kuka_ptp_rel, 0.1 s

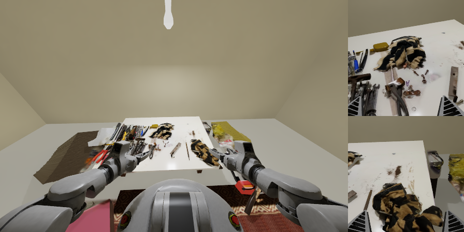R joints -89 -1 12 -169 9 -74 8, 406 -238 201, 83 8 -56, 7 -100 -5, 97. L joints 93 10 -14 -167 -9 67 -15, 402 217 203, 82 -18 -54, -24 -97 -4, 96. Base. Camera 39 25 677, 84 0 -54, 0 -100 0

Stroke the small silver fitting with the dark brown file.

R: PTP_REL {A1 1.74, A2 -1.73, A3 1.86, A4 1.78, A5 5.67, A6 -0.70, A7 -1.92}
R: GRIP(82.4)
L: PTP_REL {A1 -4.49, A2 3.85, A3 -0.19, A4 1.12, A5 -1.20, A6 5.06, A7 -2.42}
L: GRIP(81.4)
